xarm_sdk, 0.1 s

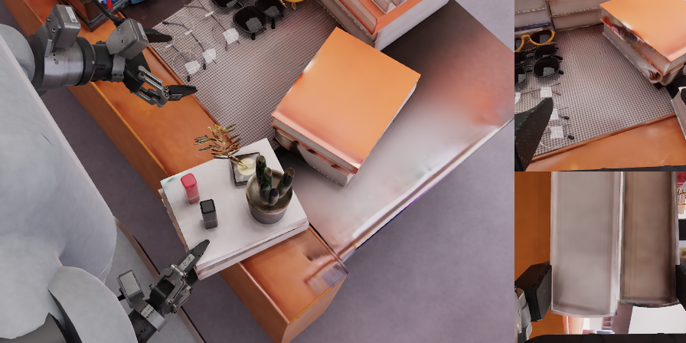R 177 -48 46, 96 28 -3, 3 1 100, 80. L 300 197 168, 79 -15 -59, -16 -99 4, 100. Camera 99 -306 1055, 20 30 -93, 83 -56 0
right.set_servo_cartesian([177.2, -47.6, 45.8, 91.6, 0.1, 106.1])
right.set_gripper_position(676)
left.set_servo_cartesian([300.3, 196.6, 168.3, 176.1, -53.8, -6.0])
left.set_gripper_position(850)

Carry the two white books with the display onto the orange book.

right.set_servo_cartesian([176.5, -44.8, 63.1, 90.1, -0.3, 106.3])
right.set_gripper_position(333)
